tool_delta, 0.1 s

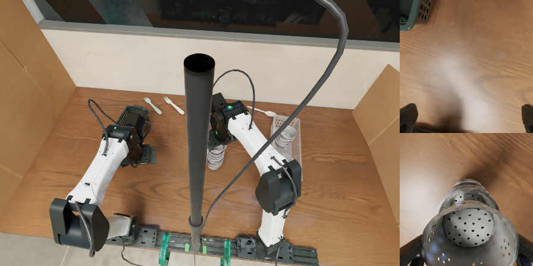R 83 732 446, -8 98 16, 90 0 43, 75. L -218 754 374, -3 99 16, 99 1 14, 92. Camera 930, 1 83 56, 100 -2 0

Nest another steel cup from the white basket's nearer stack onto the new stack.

R499499518500494500496 L500500500500500500501
